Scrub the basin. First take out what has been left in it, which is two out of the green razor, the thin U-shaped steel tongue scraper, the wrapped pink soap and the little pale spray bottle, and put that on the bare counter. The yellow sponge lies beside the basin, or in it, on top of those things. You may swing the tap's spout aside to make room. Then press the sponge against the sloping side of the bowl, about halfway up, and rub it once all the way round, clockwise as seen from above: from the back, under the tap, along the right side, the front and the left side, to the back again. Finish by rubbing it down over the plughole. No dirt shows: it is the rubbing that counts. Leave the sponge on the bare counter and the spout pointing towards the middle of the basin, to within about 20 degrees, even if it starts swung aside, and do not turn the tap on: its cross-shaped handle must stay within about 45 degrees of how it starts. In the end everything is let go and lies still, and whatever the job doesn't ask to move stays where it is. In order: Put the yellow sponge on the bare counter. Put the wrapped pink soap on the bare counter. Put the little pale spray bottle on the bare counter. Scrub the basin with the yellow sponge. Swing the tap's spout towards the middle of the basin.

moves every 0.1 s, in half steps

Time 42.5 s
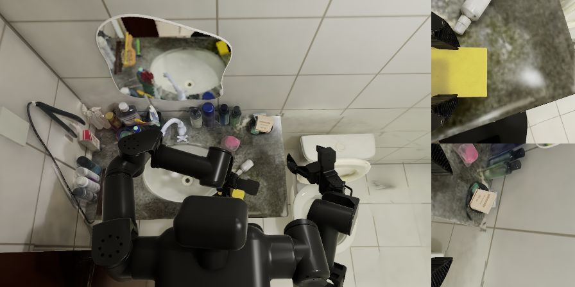C571 R577774340478559578596500528106e574762219 L515814307520598499471505404061e433722314

L443512522512494499490
L431514529514492502490
L454510515506496501490e466488498
L456512517508496501490e466486496
L442514530514494502490
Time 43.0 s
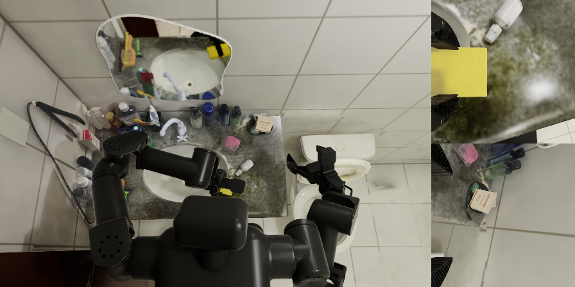C571 R577774340478559578596500528106e574762219 L501817314521597511476516404060e421721312

L430518531514492502490
L458512518508494501490
L458516520508494501490
L449522527512494499490
L432530531516492500490
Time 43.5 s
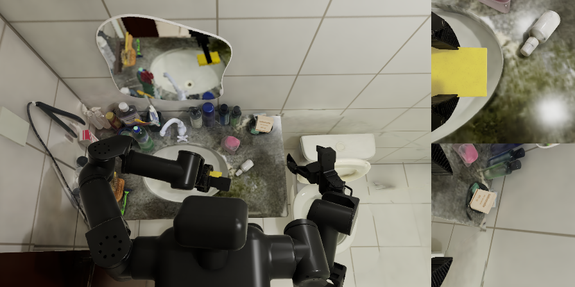C571 R577774340478559578596500528106e574762219 L488821322520595524482527405060e410721308

L458520516510494501490
L460524514508494501490
L455530527512492499490
L436540531514490502490
L458528520510494501490
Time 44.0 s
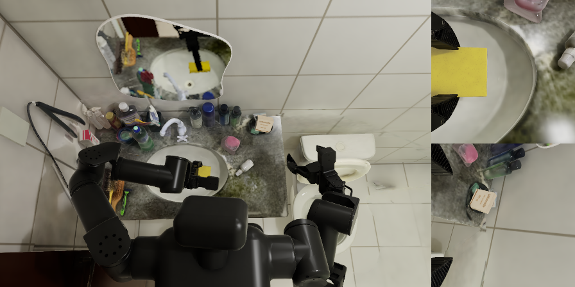C571 R577774340478559578596500528106e574762219 L477827329519592535488538408060e402723303

L460530520510494501490
L456534531514492500490
L440546534516490502490
L460532518510494503490
L460532518510492503490
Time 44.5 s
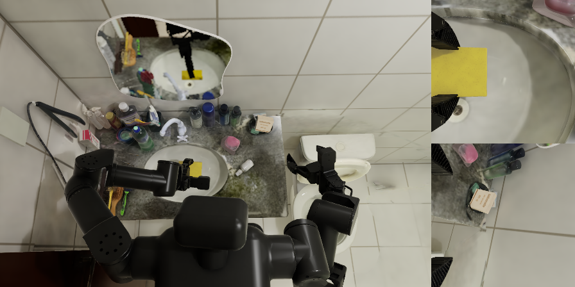C571 R577774340478559578596500528106e574762219 L468835336517587547494548413060e398726298

L456536531514492500490
L442546534516490500490
L458532520510492501490
L466534518506494503490
L471534527510494501490
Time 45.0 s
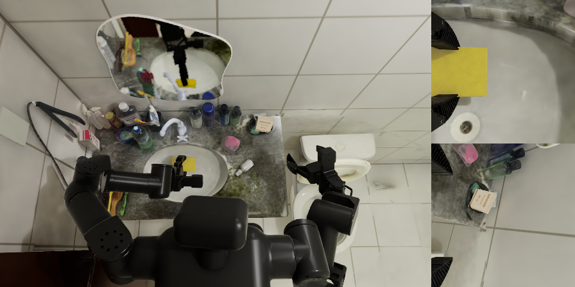C571 R577774340478559578596500528106e574762219 L458842343514581557500558418060e397730295

L467536529510494501490e500528480
L476530516506496501490e500524482
L486524515
L496520516
L500518516
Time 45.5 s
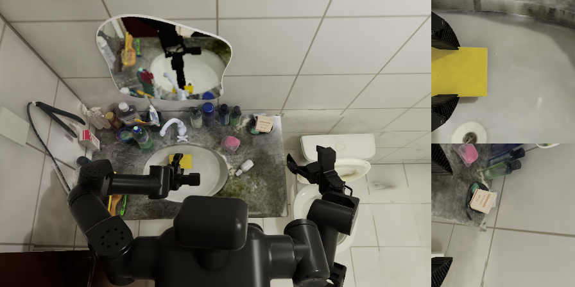C571 R577774340478559578596500528106e574762219 L455849348513579561501561421060e398734292

L499516512
L499514510
L499508506
L499506506
L499508506
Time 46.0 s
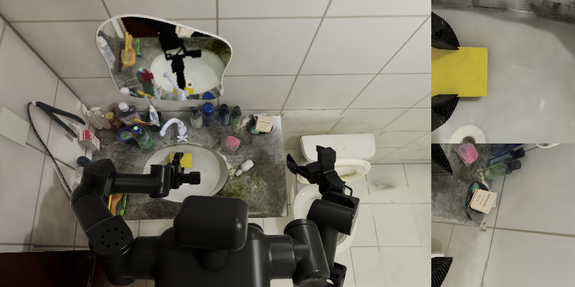C571 R577774340478559578596500528106e574762219 L455851350512579561501561421060e400736293

L501510508
L499510508
L499506506
L498502504
L498500504
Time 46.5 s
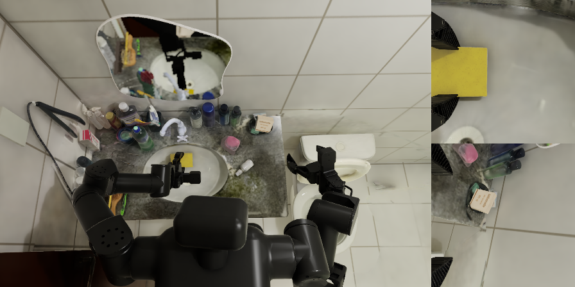C571 R577774340478559578596500528106e574762219 L455853351512579560501561421060e401736293

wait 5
L515500506503504492490
L531500507504506484490
L538498504500508480490
L538498500500510480490
L536500498500510482490
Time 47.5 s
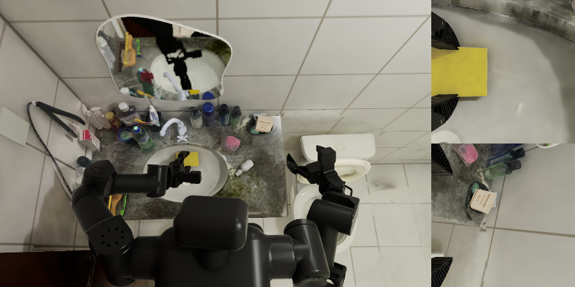C571 R577774340478559578596500528106e574762219 L463852352528575560505561421060e400737292

L537504494498510484490
L541506490496510481490
L541506490494510481490
L540504486492510481490
L542504486492508481490e503516488
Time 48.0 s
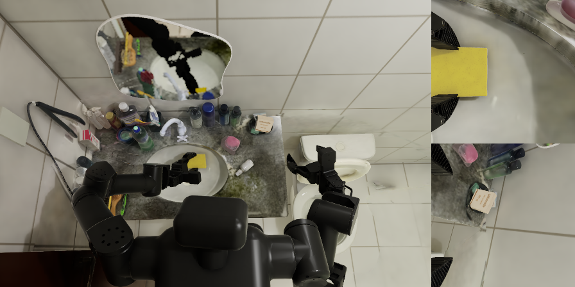C571 R577774340478559578596500528106e574762219 L473853350544572554508556418060e400738291

L540504484492508481490e503518486
L540504480490508481490
L538504480486506480490
L541502476484506480490
L539500474480508482490
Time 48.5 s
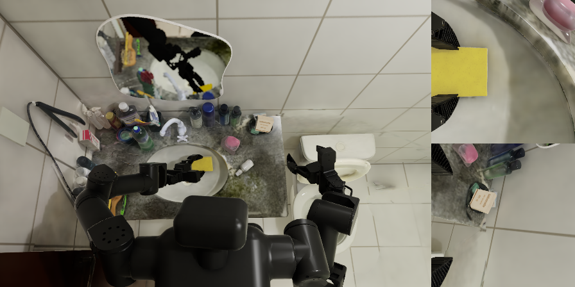C571 R577774340478559578596500528106e574762219 L481854346559569542511545412060e402742289

L541498470478508482490
L538496468476508481490
L538496464472508481490
L534496463470510483490
L530498465467512486490
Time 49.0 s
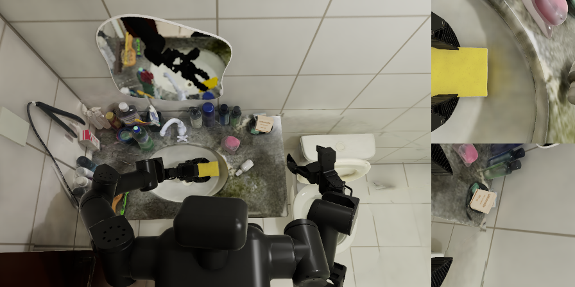C571 R577774340478559578596500528106e574762219 L489853338572566520509521403060e405744289

L524498464467514490490
L520498464468514495490e520514500
L516498462468514497490e520512502
L512500461466512498490
L504504462465512504490
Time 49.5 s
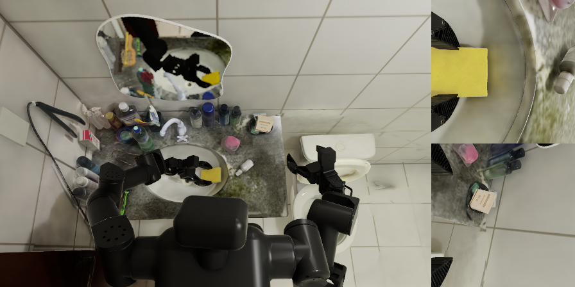C571 R577774340478559578596500528106e574762219 L491853330575566492497491400060e411746291

L500504464467514508490
L492504463469512511490
L488508459470510515490
L481508456476508516490
L478504459480504516490
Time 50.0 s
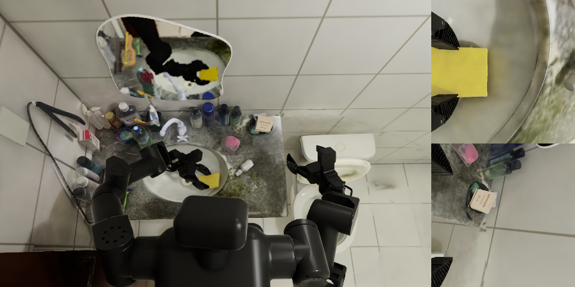C571 R577774340478559578596500528106e574762219 L488853323566569471493467406060e414744295

L474500459486502519490
L474496459490502519490
L474492461492502519490
L474492465494502519490
L474490465494504519490e478482502
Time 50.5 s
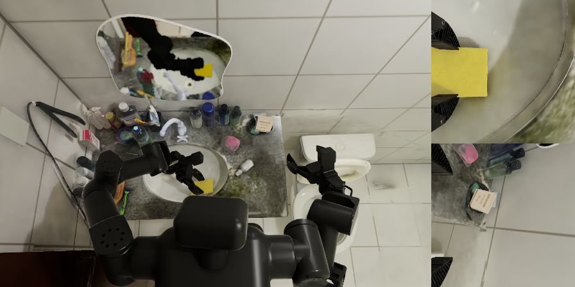C571 R577774340478559578596500528106e574762219 L480852316552578466500460408060e408737298

L472490465494506519490e482486500
L473490467494506517490
L473490469494508517490
L469492471496510520490
L465492474496510520490
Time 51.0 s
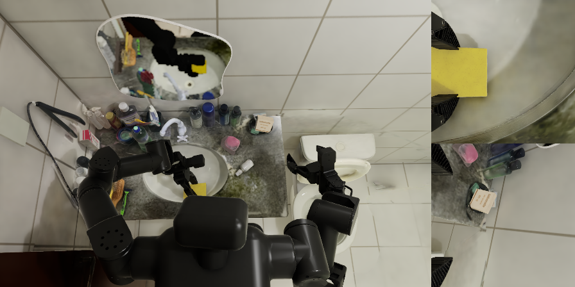C571 R577774340478559578596500528106e574762219 L472850312536585462503458409060e406733300

L463494474496510522490
L463496474496510522490
L464498478496512522490
L460502480495512524490
L460504484497510524490
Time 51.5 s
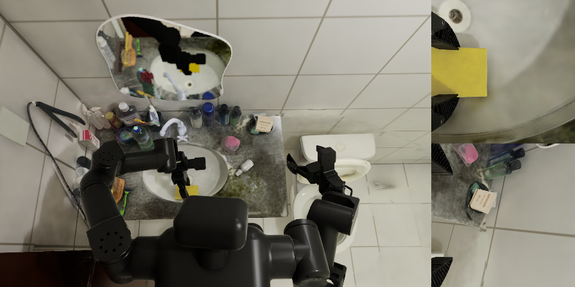C571 R577774340478559578596500528106e574762219 L463849310516590459504458409060e409729304

L457504485498510522490
L453508489498510522490
L455510491497510524490
L467510492498506516490
L466512494498504514490e508510497
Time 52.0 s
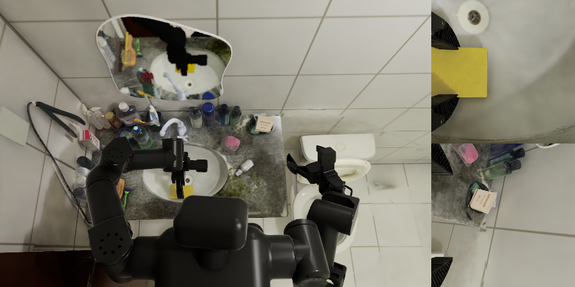C571 R577774340478559578596500528106e574762219 L455850311499591459504459409060e415729306

L460512498498504516490e508512497
L473510491497504512490
L485508490497504508490
L481508492499502508490
L481508492499502508490
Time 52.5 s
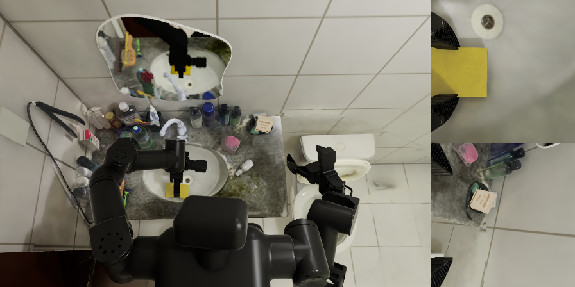C571 R577774340478559578596500528106e574762219 L451852312491591459505460409060e417730307

L481508494499502508490
L479508494499502508490
L479508492497502508490
L479508492497502508490
L479508492499502508490
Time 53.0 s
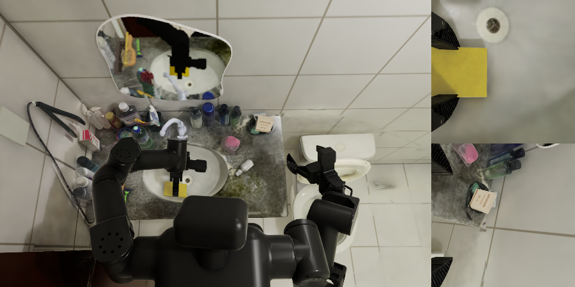C571 R577774340478559578596500528106e574762219 L449852314487591460505461408060e419730307

L483506488
L487504487
L487504487
L487504487
L500500500500500500490
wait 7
L485502506501502508490
L470506513502502514490
